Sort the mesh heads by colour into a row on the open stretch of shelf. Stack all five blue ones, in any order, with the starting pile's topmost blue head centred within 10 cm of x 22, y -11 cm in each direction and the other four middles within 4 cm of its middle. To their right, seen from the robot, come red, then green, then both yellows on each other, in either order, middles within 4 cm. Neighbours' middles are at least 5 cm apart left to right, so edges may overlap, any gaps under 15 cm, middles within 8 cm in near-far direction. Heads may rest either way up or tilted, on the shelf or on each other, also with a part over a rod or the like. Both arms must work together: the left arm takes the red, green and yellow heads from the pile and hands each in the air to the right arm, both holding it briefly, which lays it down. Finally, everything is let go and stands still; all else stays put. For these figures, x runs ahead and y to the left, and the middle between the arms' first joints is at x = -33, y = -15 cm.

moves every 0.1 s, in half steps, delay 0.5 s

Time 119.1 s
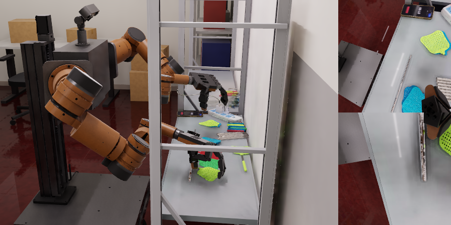C521 R535712627487599491446501584112e468665584 L554677743491600503555502583115e492652786

hold
hold
hold
L507512511502498504500e498506502
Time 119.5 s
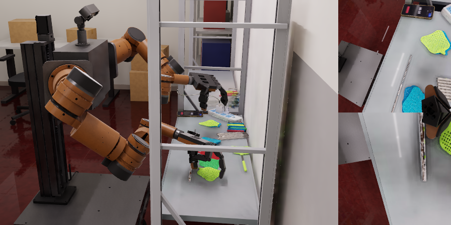C521 R535712627487599491446501584112e468665584 L554677743491600503555502583115e491653786

L525540544505488511500e491520507
L535570583510478517500e481536512
L534590607514476521500e477542515
L524588608515478523500e480536516
L510560575510484515500e487524509
L501524528503494506500e494510505
L498504504
hold
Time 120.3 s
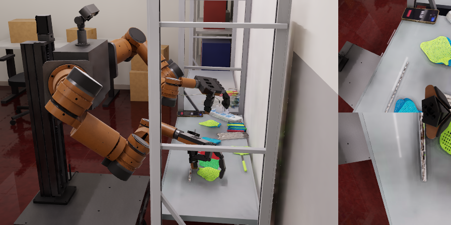C521 R535712627487599491446501584112e468665584 L561693762477597510542501591115e489658788

hold
hold
R500482500 L496506504498492496515
R500464500 L491512507495482494515
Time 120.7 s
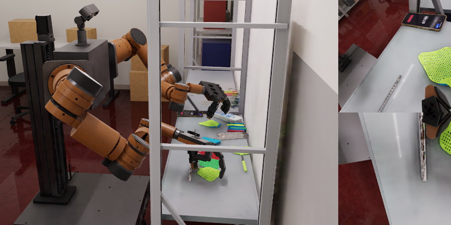C521 R535712627487599491446501584112e468665584 L562698768472595511538500593115e487661789

R500440518504496498500 L481520512491470491500
R499418532506494495500 L476524517486460485500
R500426556507488491500 L474528519488458485500
R501438578509482489500e499496530 L472530519486456485500
R499446579509482489500e494500533 L471536515487458487500
R498454577511484489500 L475544513489462487500e497474470
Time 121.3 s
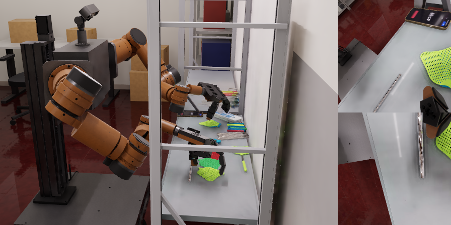C521 R534701629488599492445500583112e470663585 L559702771477597500520504598130e485661786

R498466555507488493500 L485540506493478493500
R498478534504492496500 L494532501500494500500
R500488518 L496524498
R500498504 L498514498
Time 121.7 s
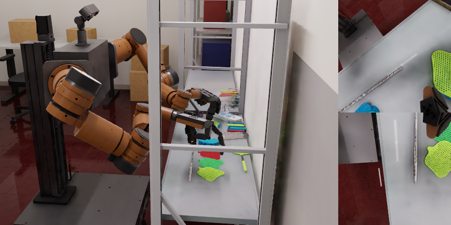C521 R534689643496600497436500577112e471660589 L554708774490599486491513599130e482658781

Re492510501 L500508498
Re492508501
hold
hold
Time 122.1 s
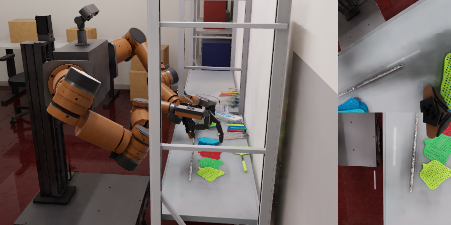C521 R534684651501600500431500573112e472659593 L552716775495598482481516597130e482655777

hold
hold
hold
hold
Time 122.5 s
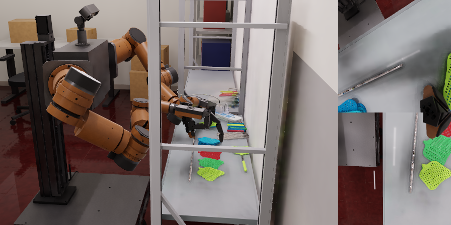C521 R534684651501600500431500573112e471660593 L552716775496598482481517597130e482654776

L498500502502500500500
L498500502506502499500
L498502502506502499493
L498502500504502500493
L498502500502500500484
L500502500502500500484
hold
